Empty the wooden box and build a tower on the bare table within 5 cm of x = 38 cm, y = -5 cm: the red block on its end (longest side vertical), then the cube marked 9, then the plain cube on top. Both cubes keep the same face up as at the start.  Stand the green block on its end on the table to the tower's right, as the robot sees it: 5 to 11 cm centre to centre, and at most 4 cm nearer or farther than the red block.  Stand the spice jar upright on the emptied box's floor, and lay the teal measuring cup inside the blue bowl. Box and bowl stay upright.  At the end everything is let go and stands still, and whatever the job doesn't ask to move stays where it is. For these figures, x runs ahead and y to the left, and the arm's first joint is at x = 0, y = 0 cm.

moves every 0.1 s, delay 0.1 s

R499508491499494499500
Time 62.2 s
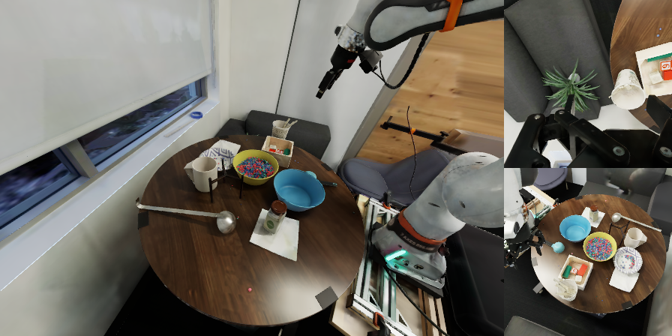C540 R577549430496595531440522423089e656479316

R498516482498489498500
R497526471496483497500
R497530464496479497500
R498524468496482499500
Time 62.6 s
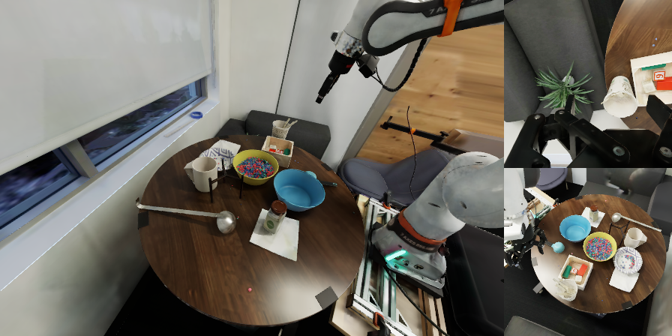C540 R576554426497596528449522417089e656479316

R499524466496481500500
R500524464496480500500
R500520468497483500500
R499522466497482500500
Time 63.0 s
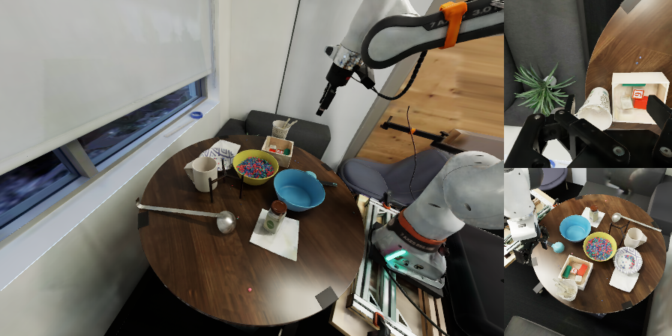C540 R575563418496597523466520408089e659480315

R499525464496480500500
R499521468496482501500
R499523467496481501489
R498525465496480500489
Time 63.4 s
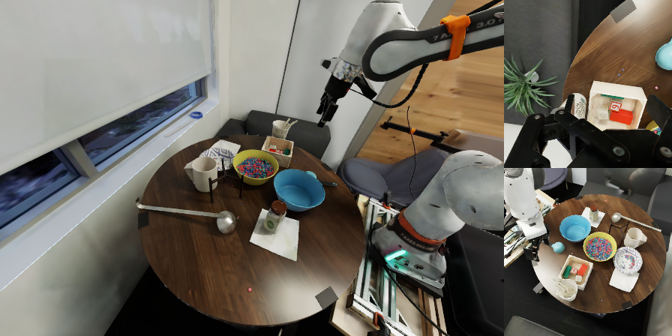C540 R575571409496598518483517403088e662480315

R498520469497483501491
R498523467496482501500
R498525466496480500500
R499520471496483501500
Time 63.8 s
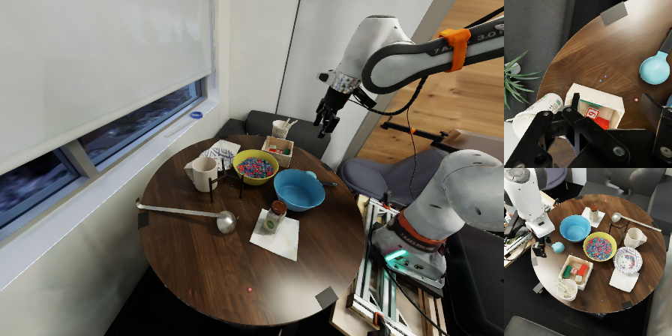C540 R574578401497599514501514401077e664481315

R498523469496482501500
R497525467495480500500
R498521471496483501500
R497524469496482500500
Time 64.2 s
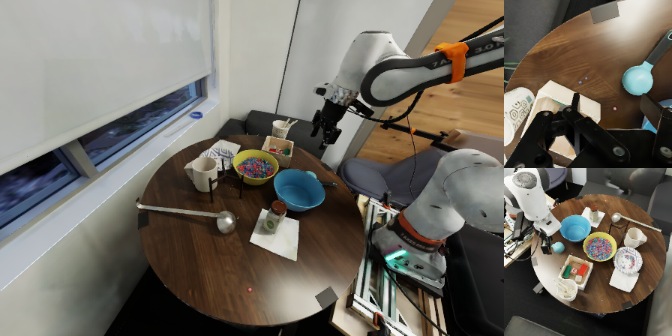C540 R574587391498600508522508403077e665481317

R497526469495481500500
R497522473496484501500
R496523475496485501500
R496522479496486501500
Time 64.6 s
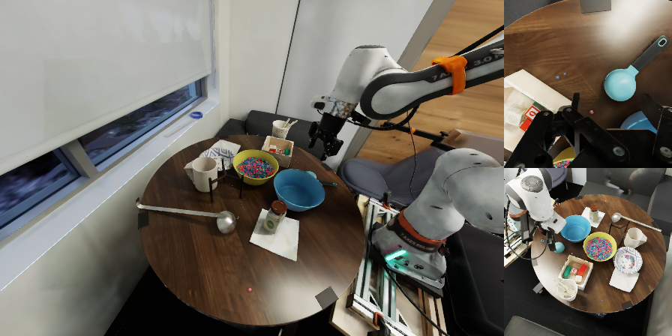C540 R574594384500600505537505407077e665481318

R496521481496487500500
R496519484496488500500
R496514488497491501500
R496512491498494501500
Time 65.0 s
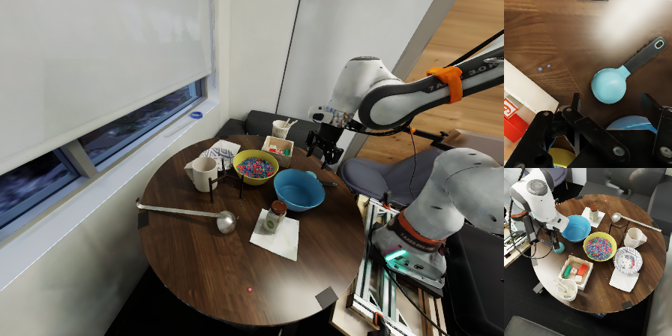C540 R574600379501600502548501412077e664481320

R496510493498497502500
R496510493499498502500
R496510493499498502500
R497510493499498502500
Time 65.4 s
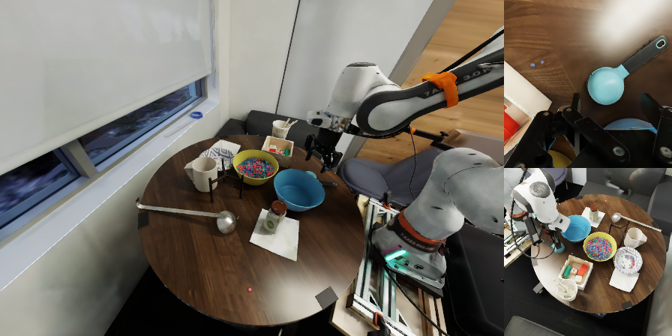C540 R573603377502600502551500414077e662480321

R497509493
R497507495
R497504496
R497502497
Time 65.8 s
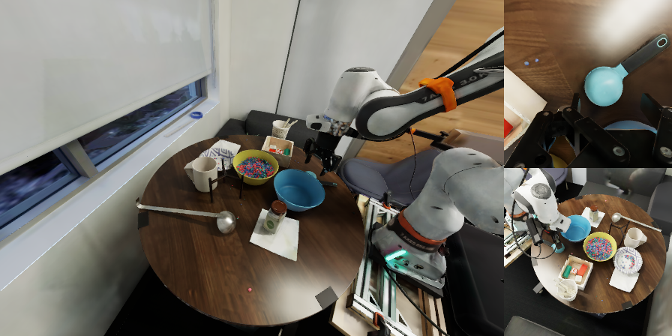C540 R573605375502600501552500415077e661480322

R497501498
R497501498
R497501498
R497501498
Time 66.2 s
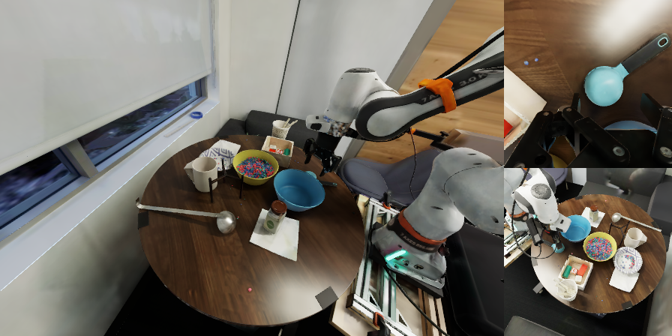C540 R573605375501600501552500415077e661480322

R498500499
hold
hold
hold
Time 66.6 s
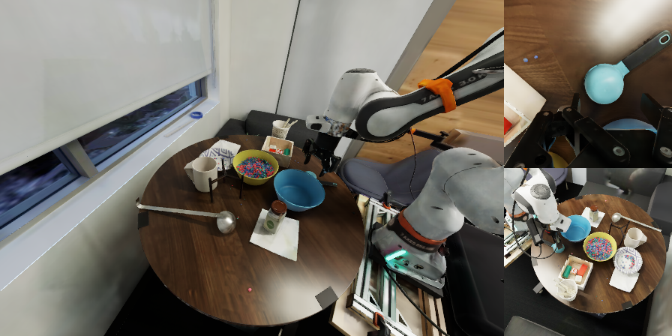C540 R572606375500600501553501415077e661480322

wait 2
R500502500500508500500
R500505501500515500500
R500513502500518500500
R501521503500517499500
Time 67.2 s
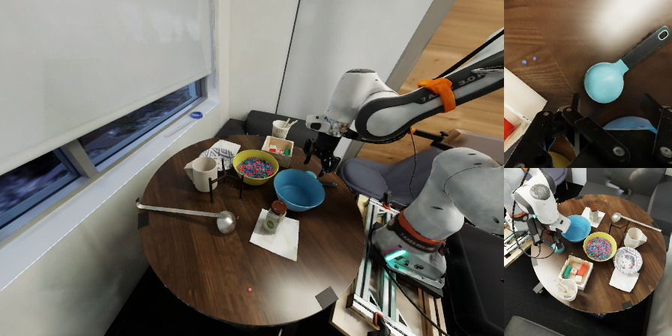C540 R572606375499600500545500411077e660480323

R502528503500512499500
R502532503501508498500
R502529503501505498500
R502525503501504498500
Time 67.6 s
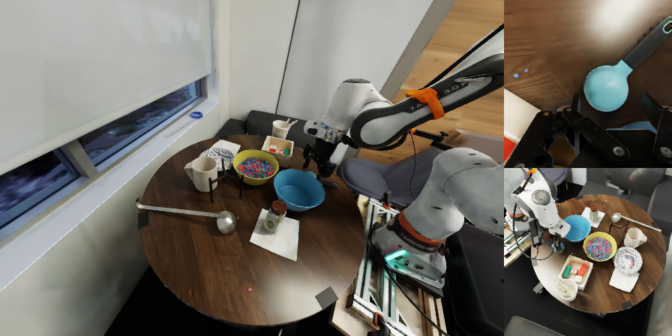C540 R572613375499600500538500408077e656479324

R501516503501503499500
R501509503
R501504502
R501501502
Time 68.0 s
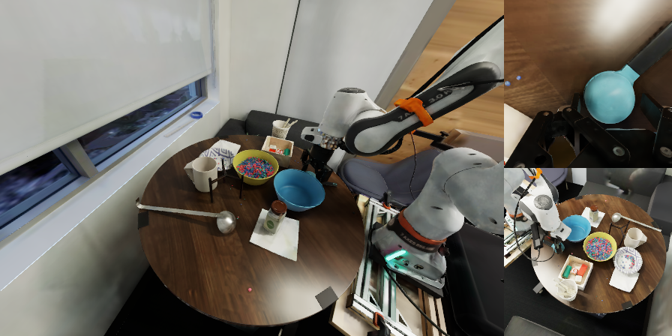C540 R572618375499600500537500407077e651479326

R502500502
R502500502
R501500501
hold
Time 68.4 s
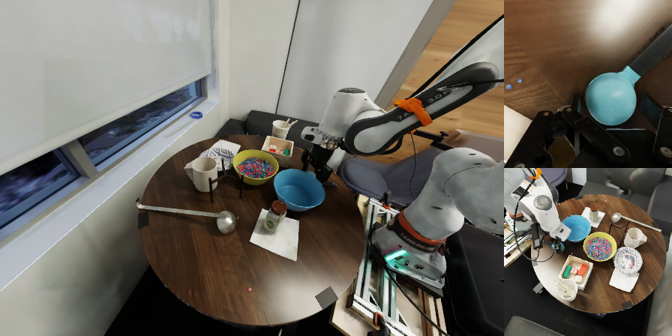C540 R572618376499600500535500406077e651479326

R500500499500500499460
R500501499500500499460
R501501500500500499460
R501501500500499499460
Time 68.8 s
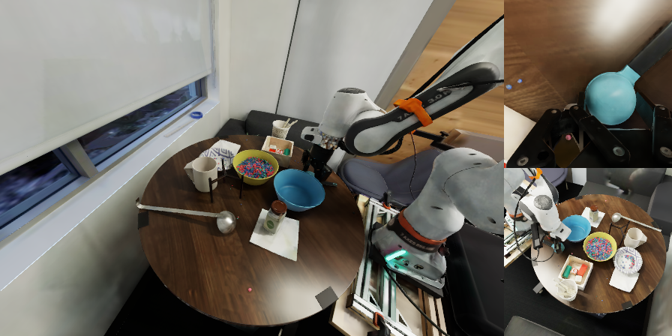C540 R572618375499600500535501406062e651479326

R501500500500499499460
R501500500500499499460
R501500501500499499460
hold
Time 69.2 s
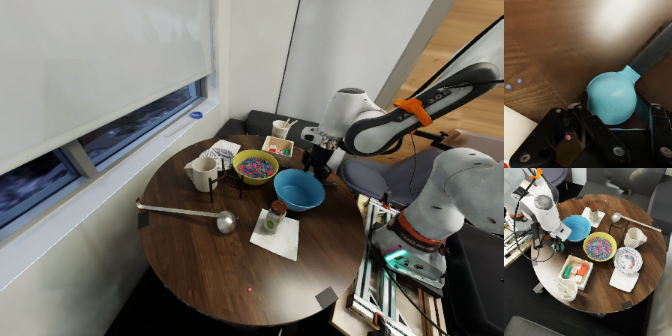C540 R572618375500600501535501406059e651479326

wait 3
R501489501
R502478502
R501462502
R500447503
R498436500501503500490
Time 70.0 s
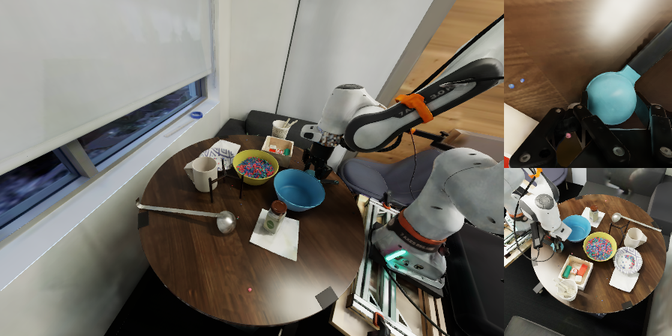C540 R573614376503600499536499407059e652479325

R498432497502505498490
R492442489504511493490
R486455483505515489490
R480470478506517486490
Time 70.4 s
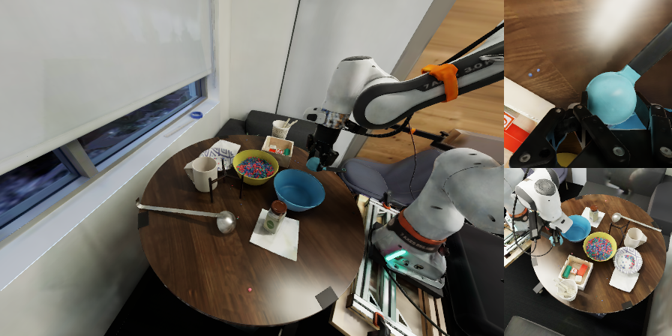C540 R571596374509600501528498404059e659480320

R475480476506518484490
R472487477505519482490
R469492477505519481490
R466495478505520481490
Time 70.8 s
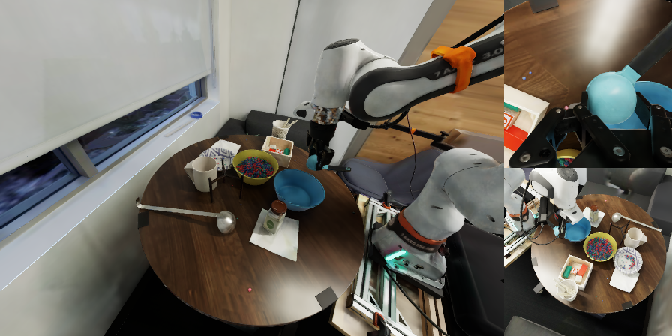C540 R566591365526597503511500401059e651479320

R465497478505519482490
R472498485503514487490
R475500486503513488490
R478500487503512489490
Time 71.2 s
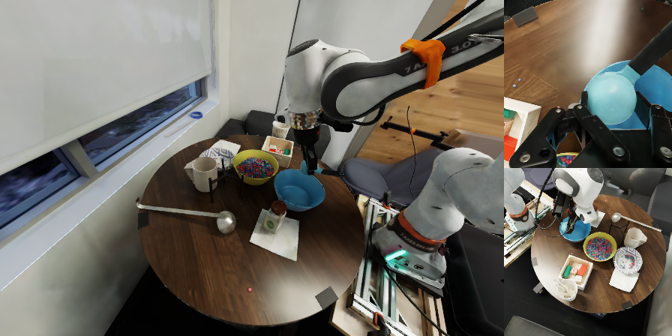C540 R559591359541591501496504400059e636479325

R480499486503511490490
R481498487502509492490
R484500488502507493490
R486502490501506495490
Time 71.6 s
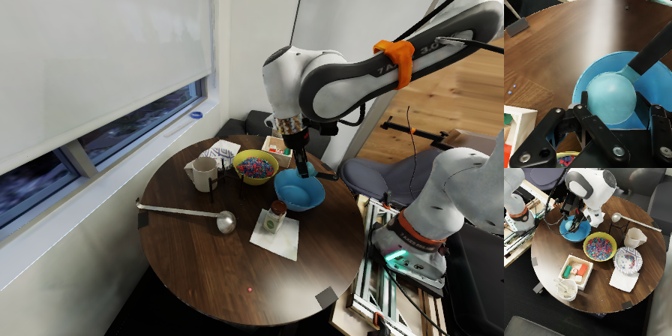C540 R555591357548588500488507401059e628481327

R488503491501506496490
R489503491501505497490
R490503490501505497490
R490502489500505497490
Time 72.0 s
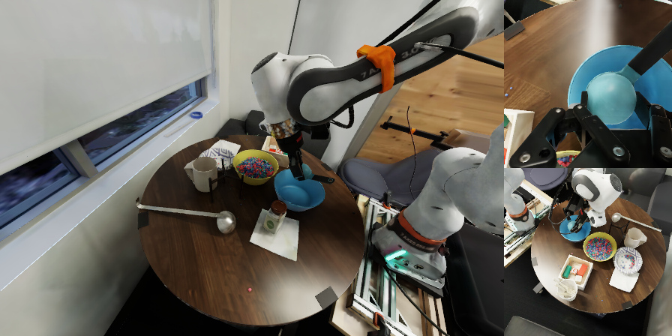C540 R553594355552585499483509402059e622483329

R492500491500504498490
R493499492500503499490
R494497493
R495496493
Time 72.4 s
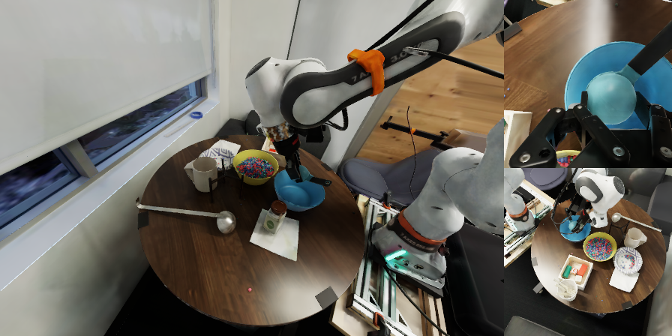C540 R552595355554584498482510402059e620483330

R496496493
R496496493
R497497493
R498498495
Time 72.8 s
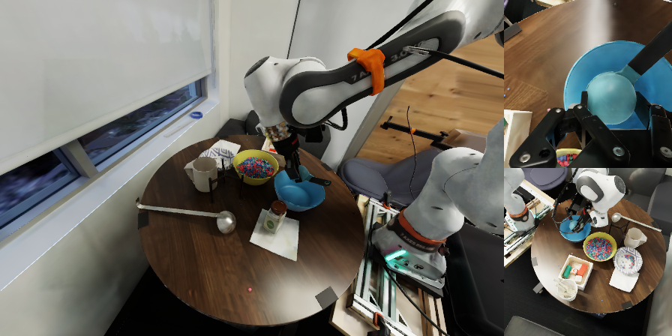C540 R551594354554584499481510402059e620483330

R499499497
hold
hold
hold
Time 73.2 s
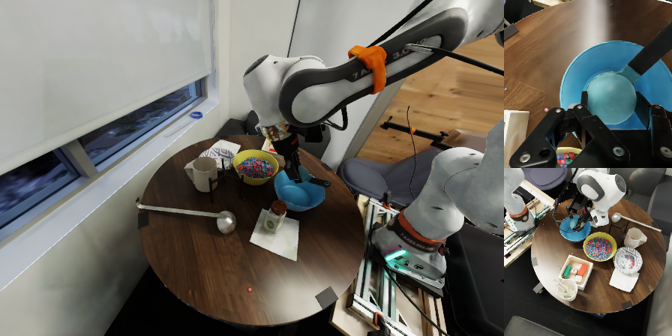C540 R551594353554584498480510402059e619483330

hold
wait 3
R500511500
R500521500
R499532500
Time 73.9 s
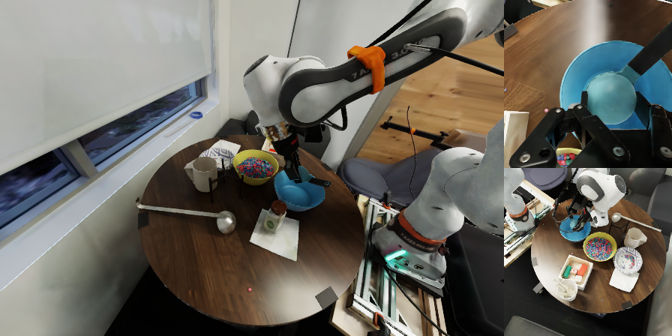C540 R551594353554584497480509402059e619484330

R498541501
R499540501
R500535501
R500526502
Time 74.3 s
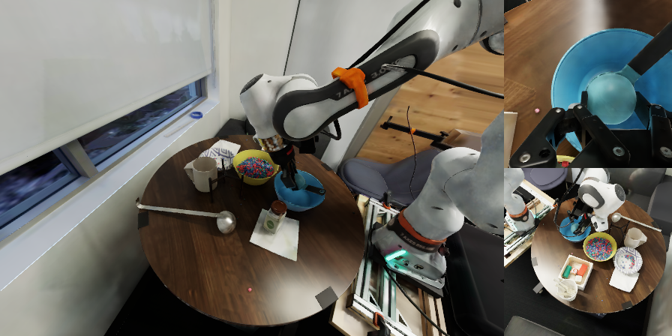C540 R551604352555583496480508402059e615486332

R500520502
R500512503
R500508503502499502490
R500505503502499502490
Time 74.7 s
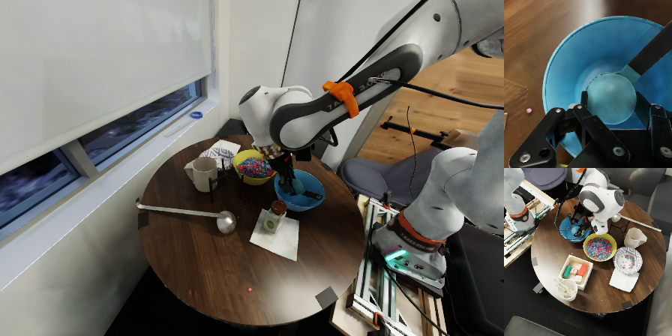C540 R550609352556583495480508402059e612487333

R500504503502499502490
R500504503502499502490
R500504503502499502490
R501504503
R502502503
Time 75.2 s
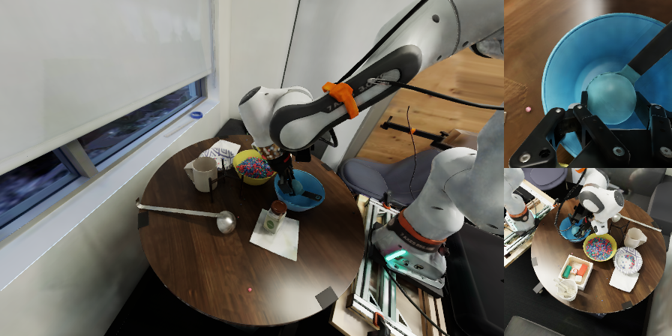C540 R550609352555583495480508402059e612487333

R502501503502499501514
R502499503501499501514
R501498502501499501514
R501497501501500500508
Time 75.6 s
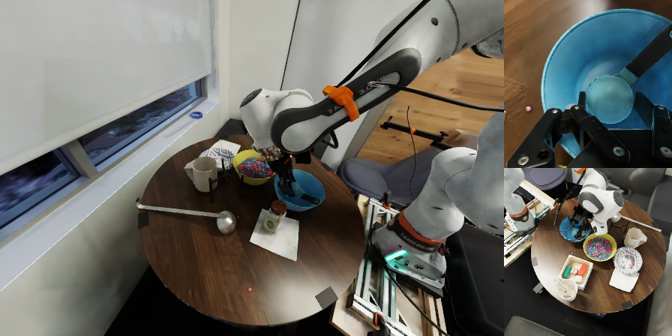C540 R550611353554584497480509402068e612487333

R501497500
R501497500
R502498499
R502499499
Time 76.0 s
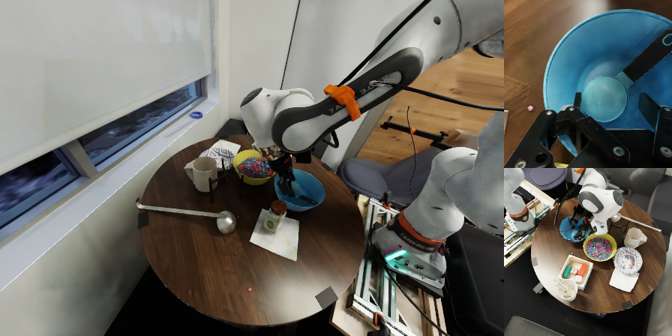C540 R550610353554584497480509402073e612487333

hold
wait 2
R500488500
R500476500
R500461500
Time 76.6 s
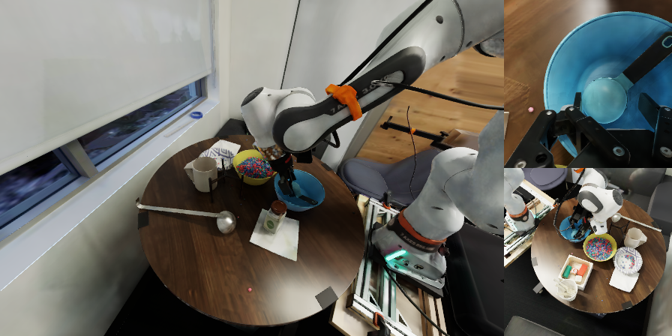C540 R551609353554584497480510402073e614486332

R499450500
R496452504501507503500
R494459509503513505500
R493473514504519507500
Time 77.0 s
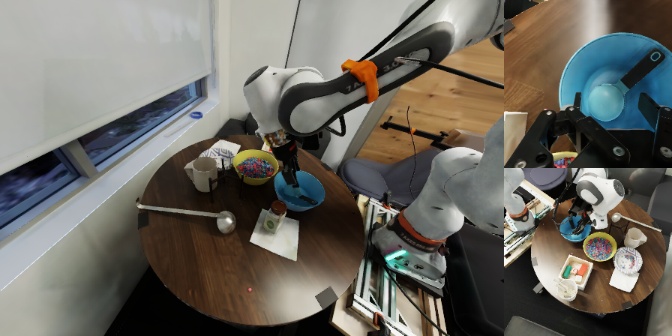C540 R550596355552586499476513404073e619484330

R492483518504523508500
R491491520504525508500
R488496521504526509500
R486500521505526510500
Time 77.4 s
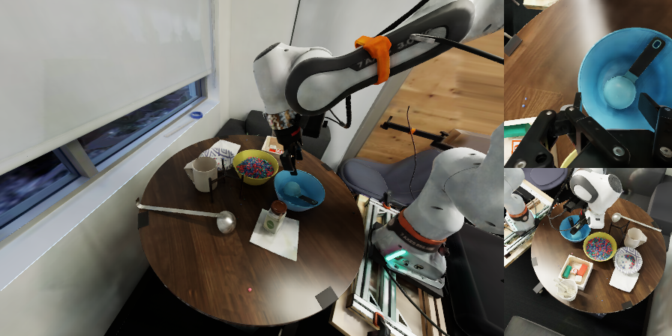C540 R550591361546589496458518411073e624482330

R486501520505526511500
R487501520505525511494
R488501520505525511494
R489502520505525511495
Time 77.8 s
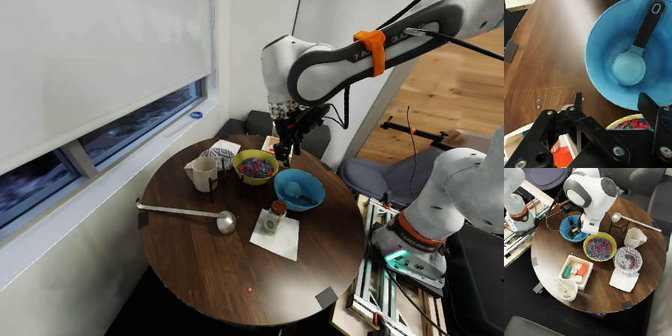C540 R546591370535593494434520428066e626482331

R489502520505526511500
R490503520505526511494
R490503521505525511494
R490503521505525511495
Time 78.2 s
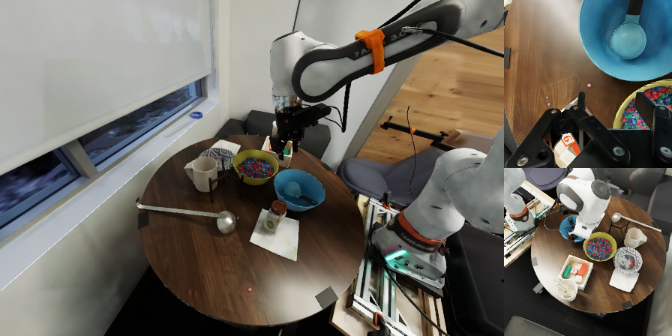C540 R544591376526596495418519445063e628481331

R490503521505525511500
R490504522506525511492
R490504522506525511492
R491505523506525511494
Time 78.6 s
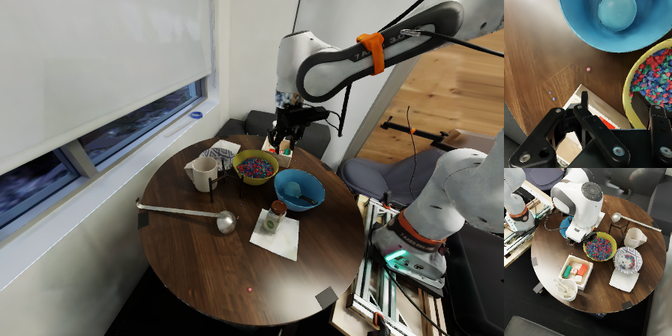C540 R541592385514599499405513471051e630481331

R492505524506525510500
R493506525506525510500
R493506526507525510500
R493507527507525509500
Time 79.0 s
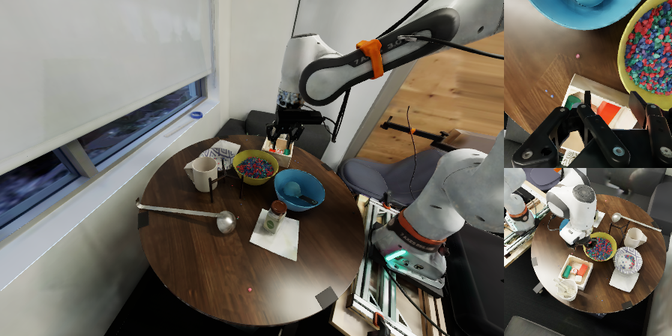C540 R538593390505600503400505493052e631481332

R494507528508524509500
R495508527508523508500
R495509525507521507500
R496509522506517506500
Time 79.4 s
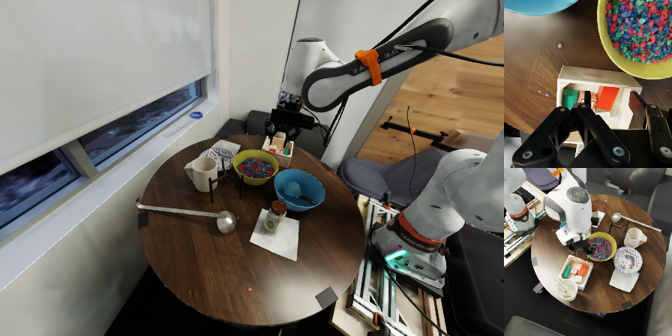C540 R536594397497599511402496517052e631481332

R497510519504513504500
R497511516502509503500
R497512515501506502500
R496513516501505501500
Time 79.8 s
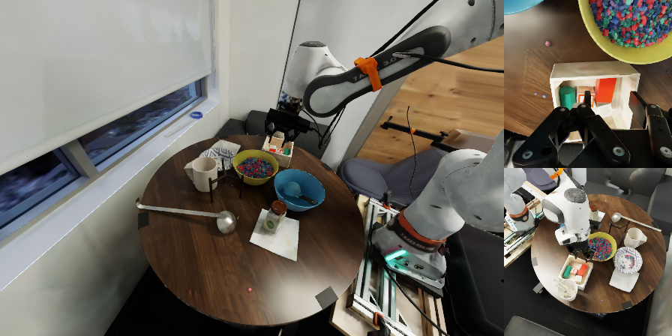C540 R536595401494599515405490529052e631481332

R496514516502505501500
R496514515502504501500
R496512513501503500500
R497510511
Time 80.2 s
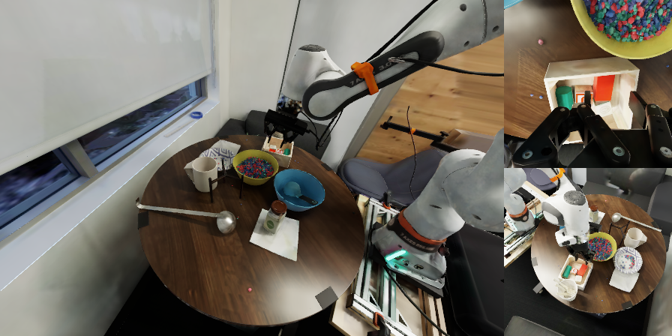C540 R535597403493598517406488533052e630481333

R498508510
R497507510
R497506510
R497506509
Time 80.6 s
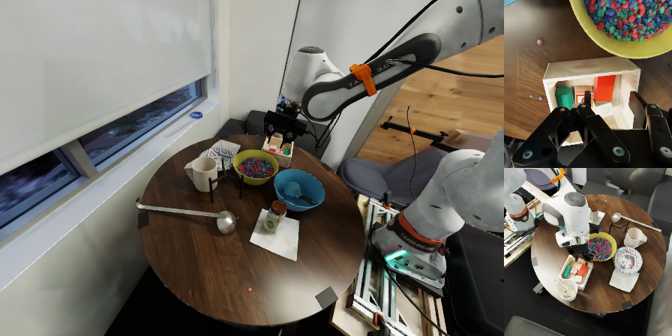C540 R535598403494598517407488534052e629481334

R497504507
R497502505
R497500502
R499499500
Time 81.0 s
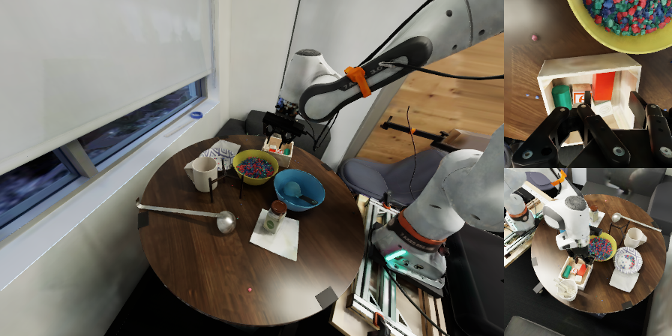C540 R535599405494598517407488534052e627482335

R500498499
R501498498
R501499498
R501499498
R502499498
R502499498
R502499498
R502499498
R502500498
R502501498499500500500
R503504498498501499500
R503507498497501499500
R503514498497501499500
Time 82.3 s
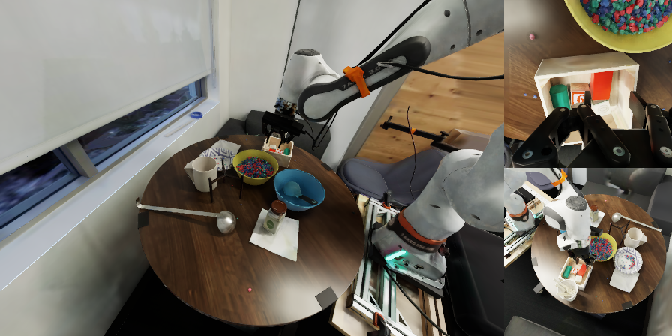C540 R534599406494598517407488534052e627482335

R502520498
R501525498
R499526499
R497526501
